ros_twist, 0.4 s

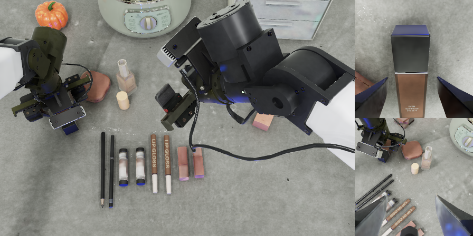R 327 -7 248, 44 54 -72, 77 -64 0, 56. L 425 253 21, 17 10 -98, -46 89 1, 57. Camera 21 -10 703, 48 0 -88, -1 -100 0

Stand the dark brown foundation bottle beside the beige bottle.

right_twist: {linear: {x: 0.000, y: 0.000, z: 0.000}, angular: {x: 0.00, y: 0.00, z: 0.00}}
right_gripper: {position: 0.057}
left_twist: {linear: {x: 0.002, y: 0.000, z: 0.003}, angular: {x: 0.00, y: 0.00, z: 0.00}}
left_gripper: {position: 0.000}
